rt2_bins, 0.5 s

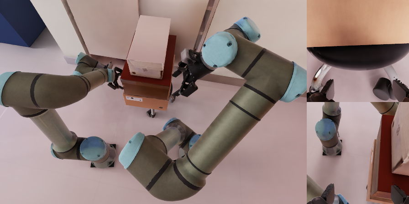R 183 -114 496, 2 53 -85, 100 -1 1, 87. L 443 146 140, -17 -79 -59, -98 21 -1, 88. Camera -189 -9 1041, 48 -3 -88, -2 -100 2

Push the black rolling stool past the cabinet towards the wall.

0 116 160 185 109 128 138 1 125 114 126 128 128 128 0
